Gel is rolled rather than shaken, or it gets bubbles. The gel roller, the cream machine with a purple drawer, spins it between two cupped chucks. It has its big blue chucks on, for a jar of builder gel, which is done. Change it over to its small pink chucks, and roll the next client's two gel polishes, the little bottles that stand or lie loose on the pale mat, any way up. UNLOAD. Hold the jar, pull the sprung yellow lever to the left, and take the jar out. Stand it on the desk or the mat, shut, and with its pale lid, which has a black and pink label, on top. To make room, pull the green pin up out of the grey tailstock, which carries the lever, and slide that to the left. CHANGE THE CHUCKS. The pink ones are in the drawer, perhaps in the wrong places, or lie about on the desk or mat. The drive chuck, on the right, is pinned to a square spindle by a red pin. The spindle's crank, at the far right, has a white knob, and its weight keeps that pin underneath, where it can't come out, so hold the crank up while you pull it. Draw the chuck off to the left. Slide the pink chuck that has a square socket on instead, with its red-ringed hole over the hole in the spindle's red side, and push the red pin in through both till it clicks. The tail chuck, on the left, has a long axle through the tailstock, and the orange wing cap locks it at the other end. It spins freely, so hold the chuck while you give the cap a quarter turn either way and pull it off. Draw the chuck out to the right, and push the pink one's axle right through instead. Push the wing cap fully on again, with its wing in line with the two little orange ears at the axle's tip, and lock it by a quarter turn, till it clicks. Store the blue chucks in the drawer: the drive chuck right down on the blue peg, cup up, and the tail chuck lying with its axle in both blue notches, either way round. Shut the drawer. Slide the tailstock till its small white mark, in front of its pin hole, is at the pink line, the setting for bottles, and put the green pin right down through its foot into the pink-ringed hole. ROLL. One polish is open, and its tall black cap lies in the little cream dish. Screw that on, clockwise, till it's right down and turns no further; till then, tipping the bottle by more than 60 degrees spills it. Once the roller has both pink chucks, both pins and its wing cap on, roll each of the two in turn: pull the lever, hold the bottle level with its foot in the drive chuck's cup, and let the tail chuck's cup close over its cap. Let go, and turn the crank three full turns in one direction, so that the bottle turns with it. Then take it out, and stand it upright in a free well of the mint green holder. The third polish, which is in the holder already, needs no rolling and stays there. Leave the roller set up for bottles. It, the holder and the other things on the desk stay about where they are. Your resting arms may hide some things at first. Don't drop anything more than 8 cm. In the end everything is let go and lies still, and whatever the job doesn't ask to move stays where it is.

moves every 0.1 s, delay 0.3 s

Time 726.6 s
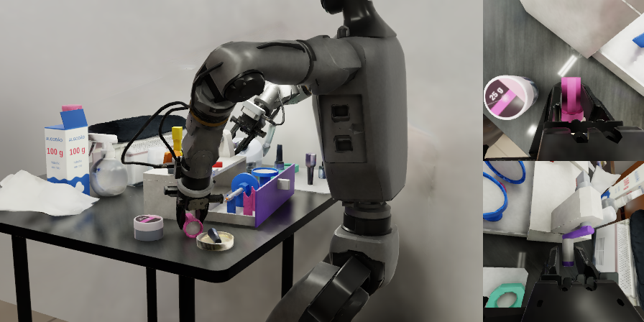C511 R492565582443570457418451529020e558515589 L478584500484589544595502530024e498509451

R500500500500500500495
R500500500500500500495
R500500500500500500495
R500500501500500500495
R500500500500500500508
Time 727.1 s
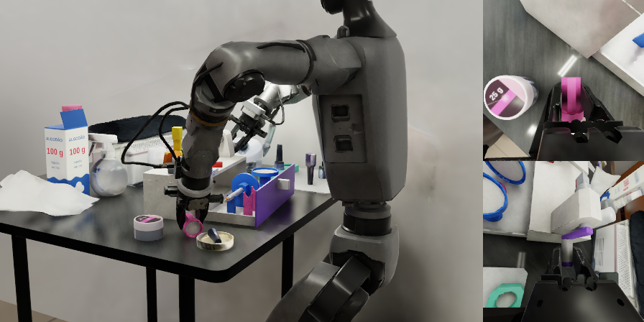C511 R492565582443570457418451529016e558514589 L478584500484589544595502530024e498509451

hold
hold
hold
R494499503 L501491498
R487498505 L501482496
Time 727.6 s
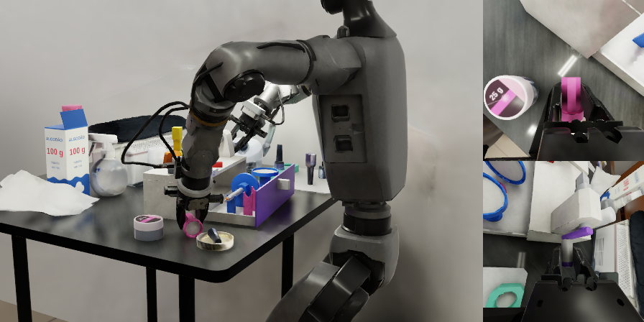C511 R492565582443570457418451529016e557515589 L478584500484589544595502530024e499509451

R486495506 L505469499500501498490
R488493505 L509461505500502496490
R493495503 L518455520500506492490
R496496501 L526452533499510488490
R498498500 L529452543499512486490
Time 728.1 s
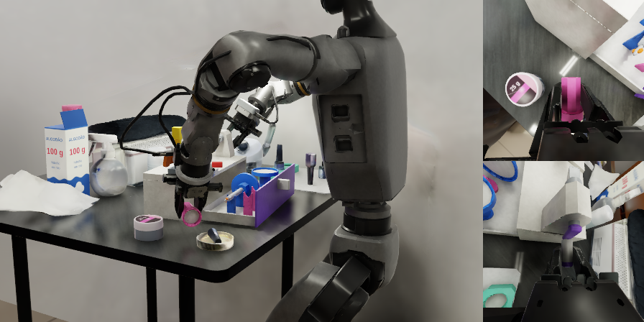C511 R489564583443571457418452529016e554516588 L478574499484588544595503530024e500504450

R498498500 L529454544498513486490
R498498500 L525458548499514487490
R498498500 L519460551500514489490
R499498500 L512469558501516492490e477501557
R499498500 L505476563503518495490e483503564
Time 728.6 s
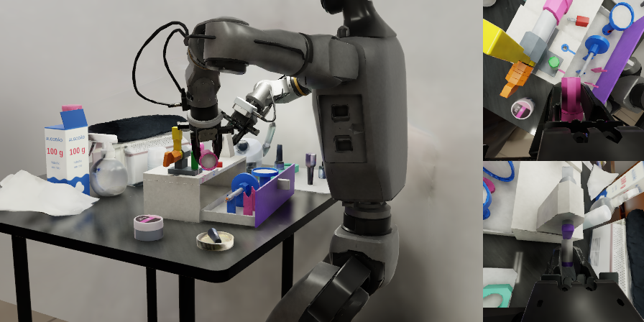C511 R488564584443570457418451529016e553516587 L488553518506589544599488510024e494500460

L491491566504519501490
L479503564505518507490
L474519554504515510490
L473528544504513512490
L480524525503507509490
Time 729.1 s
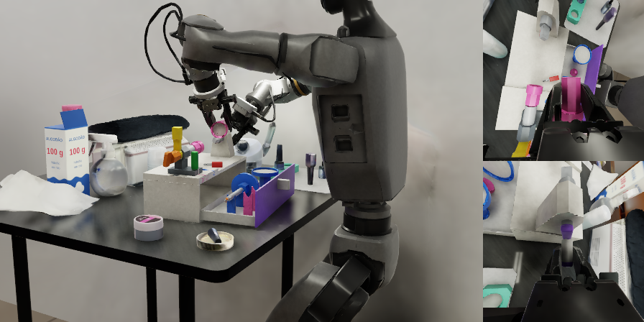C511 R488564584443570457418451529016e553516587 L491548546528587541596480478024e487501485

L488517512502502505490
L494505504
L498499504
L498496504
L499496503
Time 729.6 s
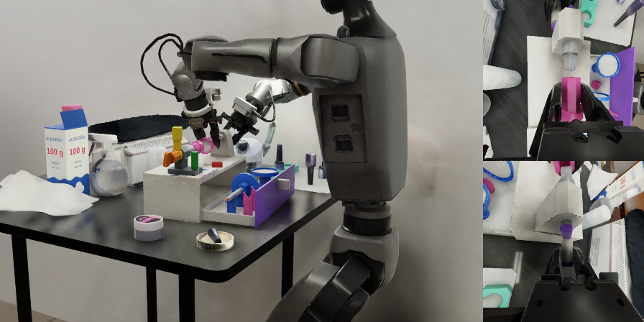C511 R488564584443570457418451529016e553516587 L486558556525588540594489467024e488506498

L499496503
L499496503
L500496503
L499496502
L500497502
hold
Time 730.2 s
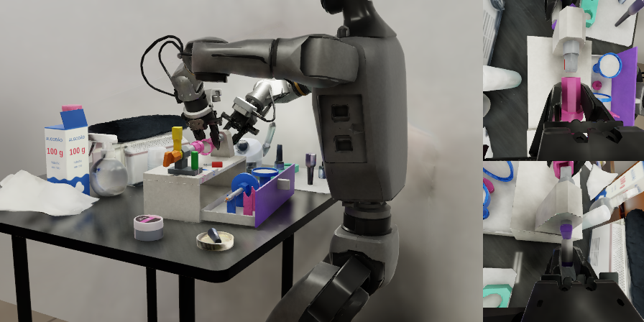C511 R488564584443570457418451529016e553516587 L485558557524588541594490467024e488506499

hold
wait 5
L500500500499501499490
L501499501498501497490
L501500501497501496490
L499500500497501497490
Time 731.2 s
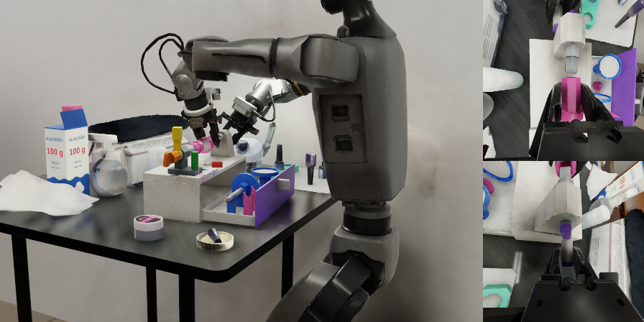C511 R488563584443570457418451530016e553516587 L485557558525588541594489467024e489506500

L498501499
L498501498
L499501498
hold
hold
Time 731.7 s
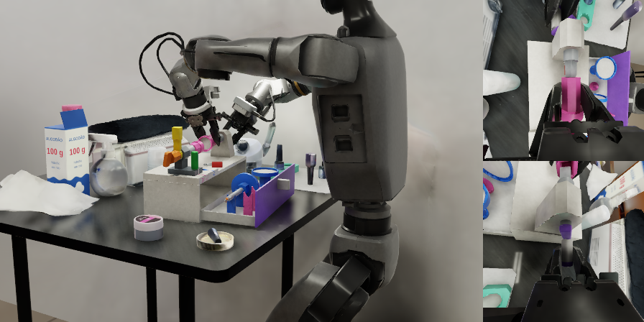C511 R488563584443570457418451530016e553516587 L486557558528588539593485467024e489505502

L500501501
L501501502
L501500504
L502500505
L502500506
L502500506
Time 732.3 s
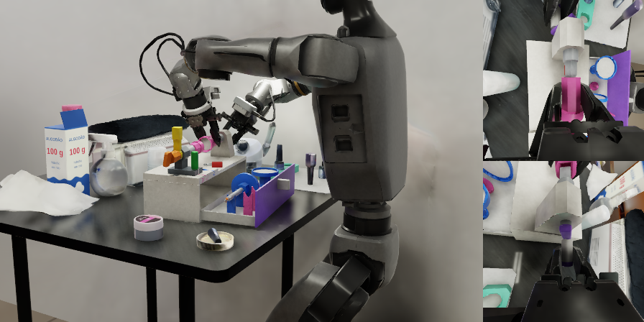C511 R488563584443570457418451530016e553516587 L486557558528588538593485466024e490506503

L501500505
L500500504
L500500502
hold
hold
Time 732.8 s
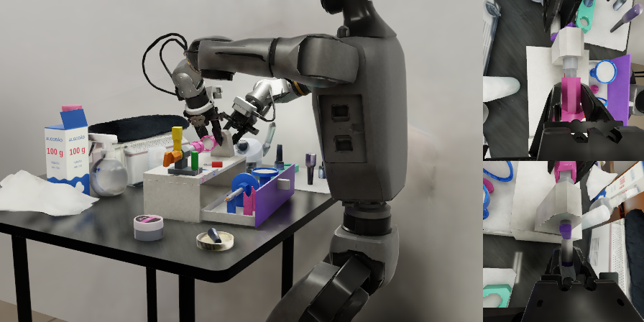C511 R488563584443570457418451530016e553516587 L487557561528588538593485466024e491506505

hold
L501500503
L502500506
L502501507
L501501506
L500500503
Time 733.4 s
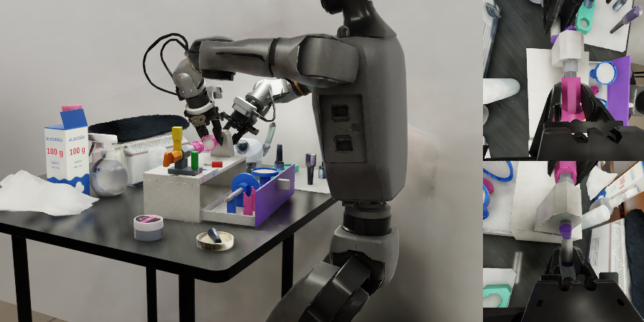C511 R488563584443570457418451530016e553516587 L487557562528588538593485466024e491506506

L500500503
L501500503
L501500503
L501500503
L501500503
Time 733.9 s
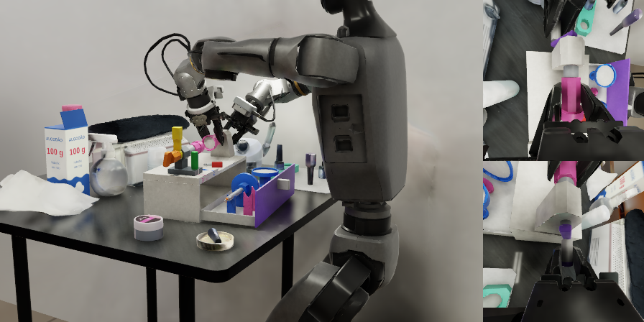C511 R488563584443570457418451530016e553516587 L488557563529588537593484467024e492506508

L501500503
L501500503
L501500502
L501499502
L501499502
L501500502
L502500503
L502500505
L502500505
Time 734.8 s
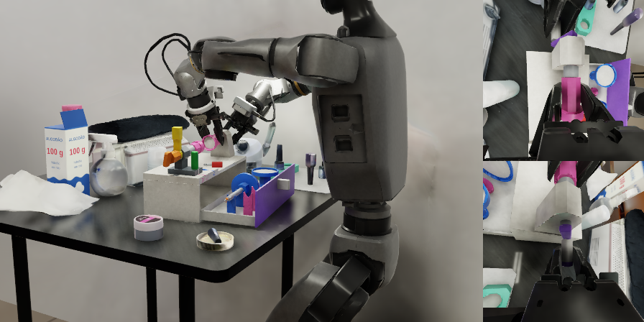C511 R488563584443570457418451530016e553516587 L487557563528588537593484467024e492506508

L501499506
L501499506
L501500505503501502490
L501500505503501502490
L502500506503501502490
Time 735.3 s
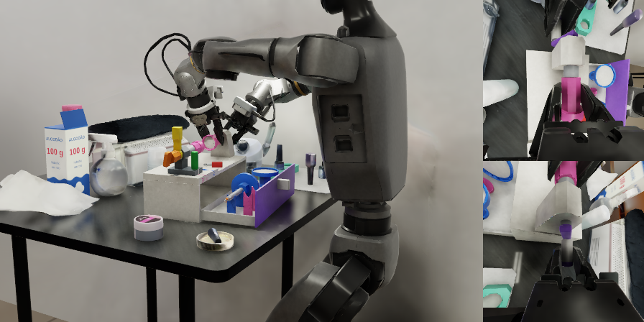C511 R488563584443570458418451530016e553516587 L488557563529589536593483468024e493506508

L501499505
L502500505
L502500505
L502500506
L503500505502501500517
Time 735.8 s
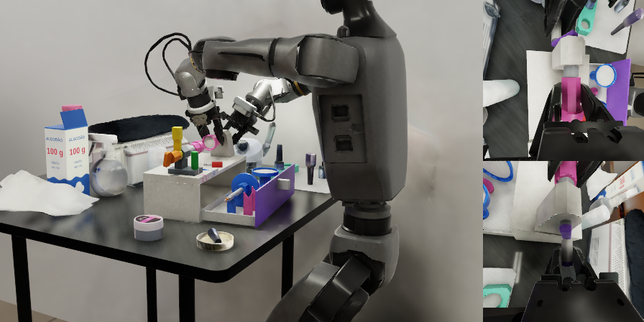C511 R488563584443570458418451529016e553516587 L487557563528589537593484467024e493506508

L502499505502501500517
L503500504502501500513
hold
hold
L500501498
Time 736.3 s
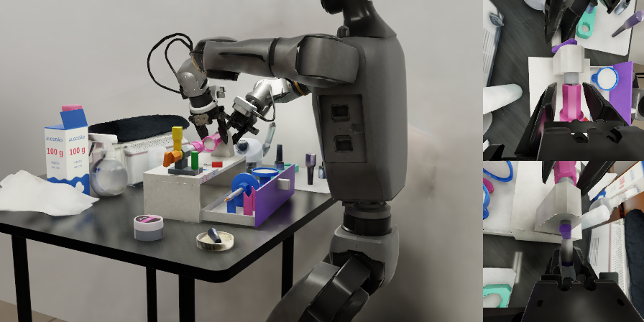C511 R488563584443570458418451529016e553516587 L488557565527588539593487466039e493506509

L500501498
L498489499
L497477501
L493470488499510501492
L488470473500519503492
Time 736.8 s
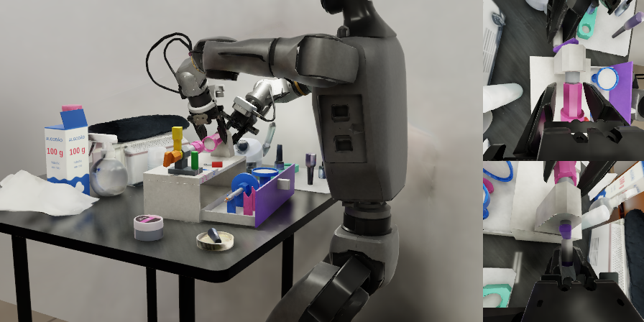C511 R488563584443570458418451529016e553516587 L488556565527588539593486466039e492505507

R505503498 L489481461499531509500
R511505496 L495491458498538513500
R519505493 L501500464496541517500
R524504490 L503503470495541520500
R523497490 L505506477494539522500
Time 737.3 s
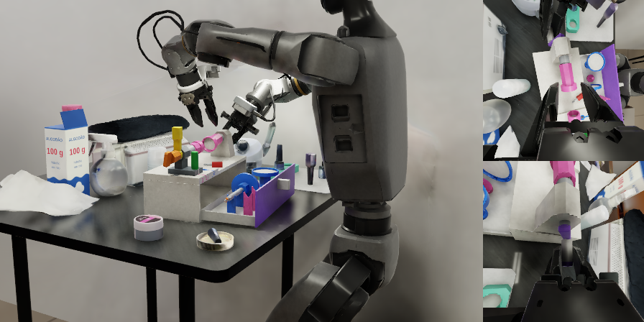C511 R488563584442569458419450530016e555515588 L484545553532590530580491441032e490498501

R520492489 L507509482492538524500
R512483492 L510512488490536525500
R506478495 L510514493489534526500
R496475498 L508512497491527521500
R489473501499502503500 L505510499493519517500
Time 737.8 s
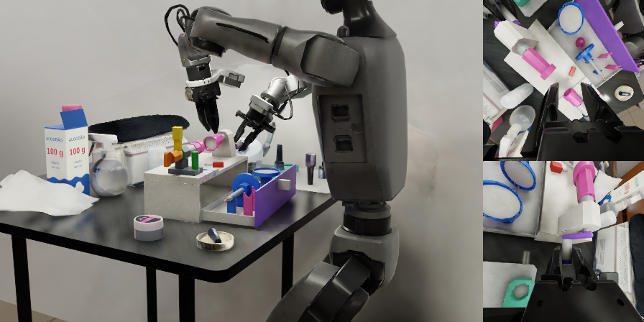C511 R499561580445571457417452528016e563510590 L487548543513599506534501406032e490494497

R480475505499502504500 L501505500496510510500
R475477506499502504500 L499502500498504505500
R477487507499502503500 L496500500
R488499505 L497499501
R493501502 L497499501
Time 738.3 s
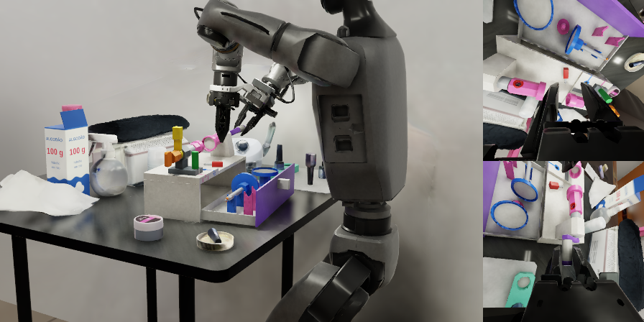C511 R495550581442570458418450528015e565505590 L490551542492600495507495400032e492491501

R497502501 L498499501e503495501
R499502500 L498499501e503495501
hold
hold
hold
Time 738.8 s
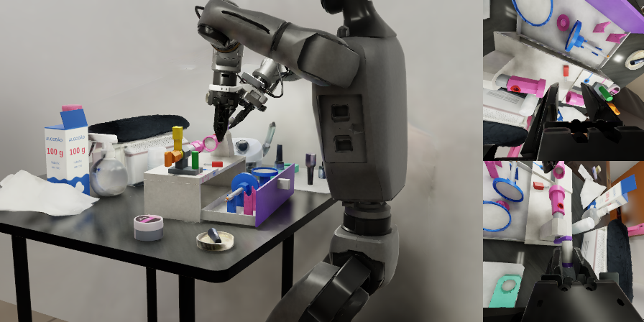C511 R491549583443570457418450529015e561506590 L489551542490599495507495400032e493490502

hold
hold
hold
hold
hold
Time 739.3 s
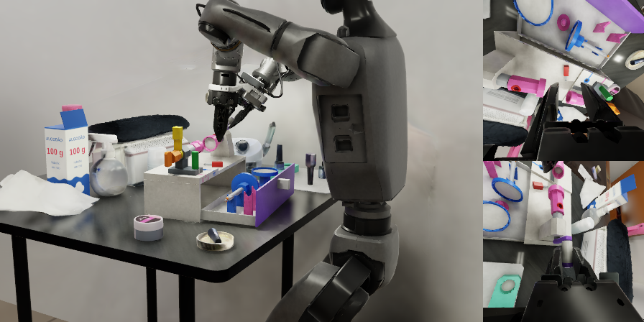C511 R491549583442570457418450529015e560506590 L489551542491599495507495400032e493490502

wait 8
L500506500
L499512500501500500500
L499518500
L499522499501499501500
L498523499
L498524498501499501500
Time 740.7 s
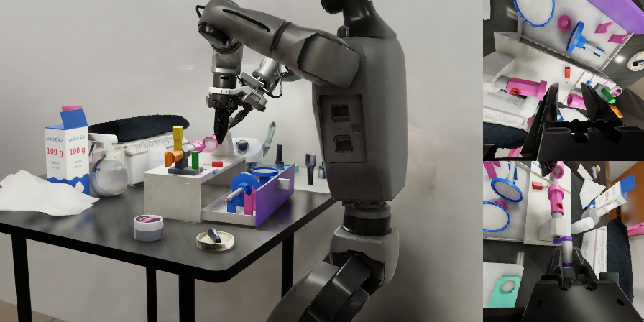C511 R491549583442570457418450529015e560507590 L489555543491600496507497400032e492492503

L498519499
L498515499501500501500
L498508499
L498504499
L500502499
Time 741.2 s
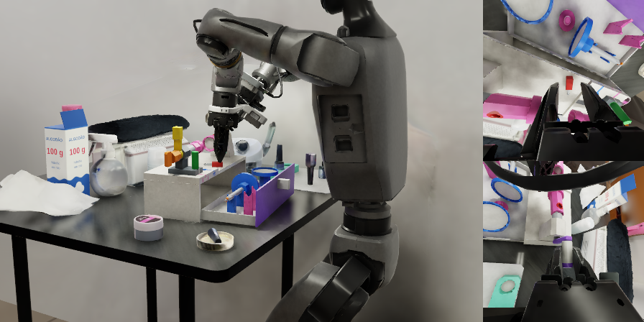C511 R491549583442570457418450529015e560507590 L489563543491600498508498400032e492496503

L500502499
L500502498500500500468
L500502498500500500468
L500502499500500500483
L500502499499500500491
